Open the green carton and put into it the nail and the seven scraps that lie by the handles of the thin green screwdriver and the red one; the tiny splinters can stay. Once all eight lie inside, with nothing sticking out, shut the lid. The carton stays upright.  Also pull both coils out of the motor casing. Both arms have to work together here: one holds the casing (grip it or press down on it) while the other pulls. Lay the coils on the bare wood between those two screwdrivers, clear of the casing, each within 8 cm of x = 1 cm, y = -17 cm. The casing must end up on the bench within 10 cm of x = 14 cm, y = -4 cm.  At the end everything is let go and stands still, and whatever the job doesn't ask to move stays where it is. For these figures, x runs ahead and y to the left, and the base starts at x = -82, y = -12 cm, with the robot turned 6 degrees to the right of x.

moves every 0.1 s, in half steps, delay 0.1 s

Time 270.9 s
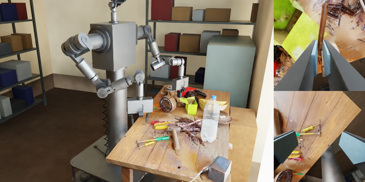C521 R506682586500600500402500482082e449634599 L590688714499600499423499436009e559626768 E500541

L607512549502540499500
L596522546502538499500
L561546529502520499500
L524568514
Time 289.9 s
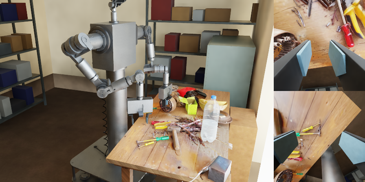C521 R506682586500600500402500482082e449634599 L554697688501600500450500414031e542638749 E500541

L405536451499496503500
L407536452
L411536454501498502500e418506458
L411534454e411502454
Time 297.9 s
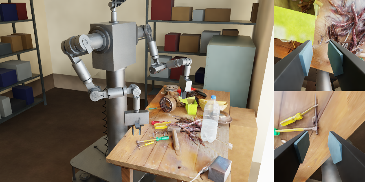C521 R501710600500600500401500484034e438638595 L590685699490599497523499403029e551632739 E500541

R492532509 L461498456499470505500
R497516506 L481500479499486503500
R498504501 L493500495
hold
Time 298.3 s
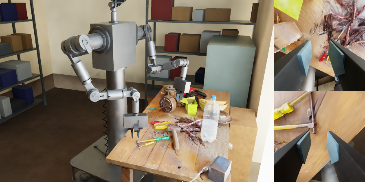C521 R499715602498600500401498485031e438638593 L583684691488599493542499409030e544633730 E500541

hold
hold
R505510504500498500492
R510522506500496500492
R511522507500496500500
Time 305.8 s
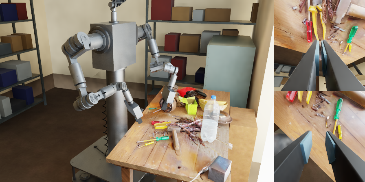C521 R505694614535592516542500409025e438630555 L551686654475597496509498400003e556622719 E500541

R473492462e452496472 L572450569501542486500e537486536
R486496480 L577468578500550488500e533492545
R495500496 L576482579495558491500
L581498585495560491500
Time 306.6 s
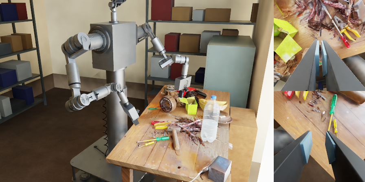C521 R500693607537591517542500409025e429629549 L587678688493600503428497431003e573615745 E500541

L580510586494562494500
L580510586496560493500
L579510584496558493500
L563512572499530498500
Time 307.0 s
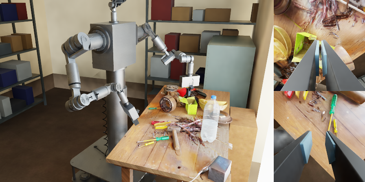C521 R500693607537591517542500409025e429629549 L605681705500600500404500474003e578609761 E500541

L556512565e501486530
L530538536e493508508
L507566512
L495574503
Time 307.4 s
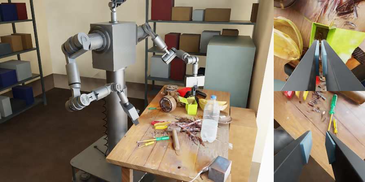C521 R500693607537591517542500409025e429629549 L616687717501600500402501480003e578607767 E500541

L493574500
L495574499
L495572499
L495554499
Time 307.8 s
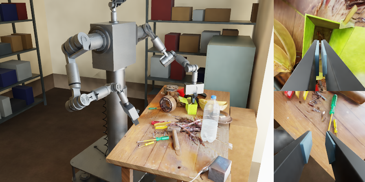C521 R500693607537591517542500409025e429629549 L616703717501600500402501480003e575613762 E500541

L495536499
L496528498
L497522499
L499510498
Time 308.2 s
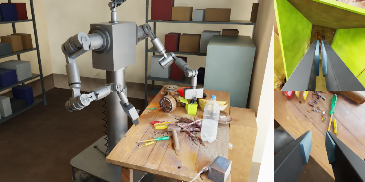C521 R500693607537591517542500409025e429629549 L616711717501600501402501481003e573615758 E500541

L500502500
hold
hold
hold
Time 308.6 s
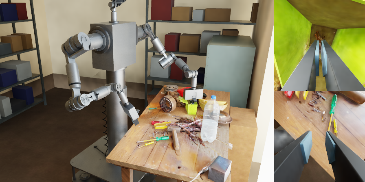C521 R500693607537591517542500409025e429629549 L616712717500600501402501480003e573616757 E500541

L499500498498500501514
L497500499498500501514
L498478501500498500506
L500456500
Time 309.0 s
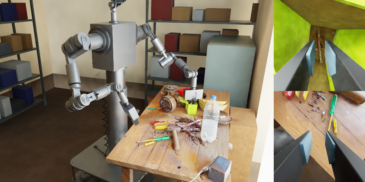C521 R500693607537591517542500409025e429629549 L615711717500600500402500480017e574615758 E500541

L500434500
L500416500
L490416499499502498507
L476420498499502498507
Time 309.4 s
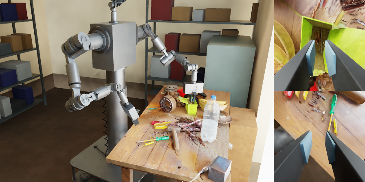C521 R500693607537591517542500409025e429629549 L614696716500600500402500480019e576611765 E500541

L474440499
L477460500
L486482499
L497496499
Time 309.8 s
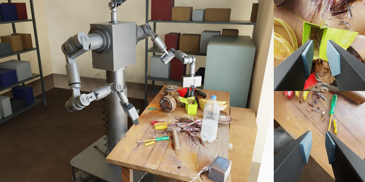C521 R500693607537591517542500409025e429629549 L610685716501600500402501481023e577608770 E500541

hold
hold
L477506511500504493500
L456510523501506486500
L435516535503512477489
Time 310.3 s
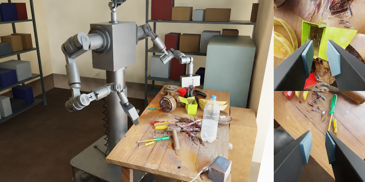C521 R500693607537591517542500409025e429629549 L607685717506600500402505482023e574610774 E500541

L419522545503516470489
L408524549503516470483
L408524549503514470486e403550561
L422530541504512475500e398552548
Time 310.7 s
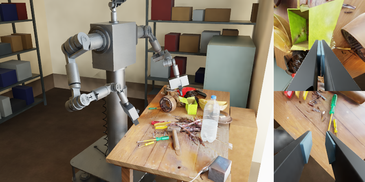C521 R500693607537591517542500409025e429629549 L592688727530595500405530493000e562616788 E500541

L429538537503510482500
L464546521502506492500
L489556509e458524499
L509538504e466522494
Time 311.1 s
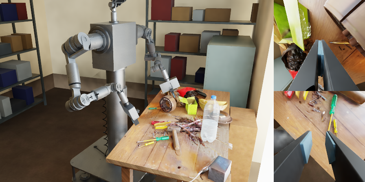C521 R500693607537591517542500409025e430629549 L582697733541591500409541499000e547623795 E500541

L514524501
L519500501
L519480501
L521470500
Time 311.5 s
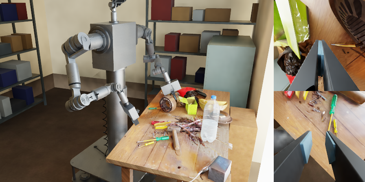C521 R500693607537591517542500409025e430629549 L584700733541591500409541498000e544625794 E500541

L519466501e507494500
L521466500e507494500
L521468500
L527470494499500503500
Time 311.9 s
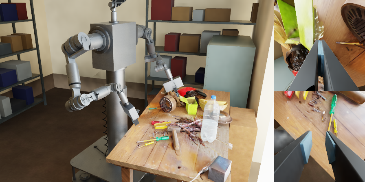C521 R500693607537591517542500409025e430629549 L589693733541591500409541498000e547623794 E500541

L530474487
L532478468501500509500
L532482451500502516500
L544480456497502518500
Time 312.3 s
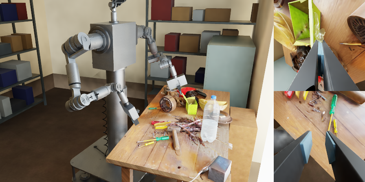C521 R500693607537591517542500409025e430629549 L595688729535594501406535499000e555620790 E500541

L551484468498500520500
L559494482500498521500
L564502495500500521500
L557514499499500522500
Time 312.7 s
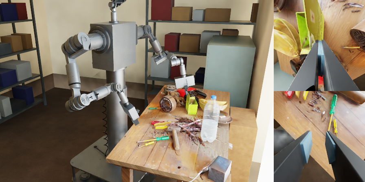C521 R500693607537591517542500409025e429629549 L606687724519598501402519499000e566616781 E500541

L553526499499498522500
L541532499499498519500
L531534498499500514500
L520528498499500510500
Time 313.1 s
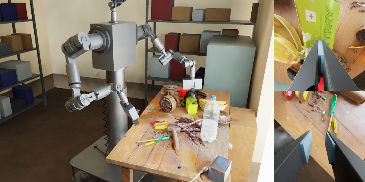C521 R500693607537591517542500409025e429629549 L616694724504600500400504499000e573612772 E500541

L508520498
L503516498
L502514499
L502514499
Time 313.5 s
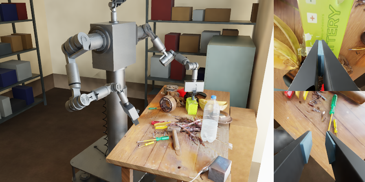C521 R500693607537591517542500409025e429629549 L618698724500600500400500498000e574612768 E500541

L500516500
L500508500
hold
hold
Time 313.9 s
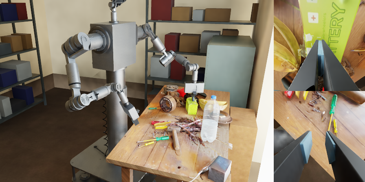C521 R500693607537591517542500409025e429630550 L618701724501600500400501498000e574613767 E500541

hold
R510500510508514502500 L495476499500500500514
R518502519516528504500 L490452499500500500510
R529504534525542507500 L484434500500502500520
R537506543530554508500 L475422501500500500516
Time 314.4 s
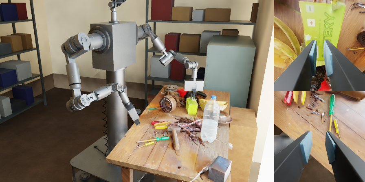C521 R503693610538591519527508404025e429632553 L616694723500600500400500499017e574612770 E500541

R539506547533556509500 L444442503500480504519
R537508548533556509500 L413466506502462511514
R538506545533556509500 L397486509503458512516
R539506547533556509500 L392496509503456512512
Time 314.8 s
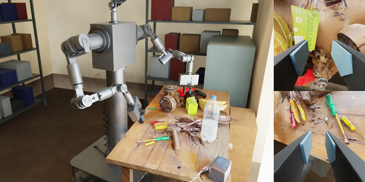C521 R512695619542588523483532407025e429637567 L601683724495600500402495479045e572612777 E500541

R539506547533558509500e492518590 L390498510503454512516
R537506548536558509500e493512592 L390496510503454512512
R535506549536556509500 L389498509501456513521
R536506546531554510500 L389498509501456513517
